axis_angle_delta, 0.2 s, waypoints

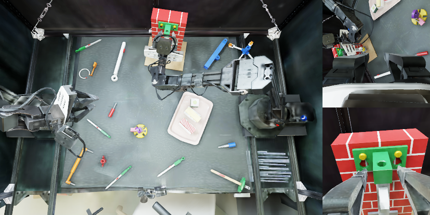R 304 -45 191, 99 -16 -2, -16 -99 -2, 39. L -8 192 294, 32 -67 -67, -51 47 -72, 25. Camera -165 -10 877, 23 -1 -97, -1 -100 1

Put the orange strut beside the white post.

right position: 0.0 0.0 0.0; gripper: 4.0
left position: -2.7 0.2 -2.3; rotation: 0.68 -0.02 -0.73 8.3; gripper: 2.6
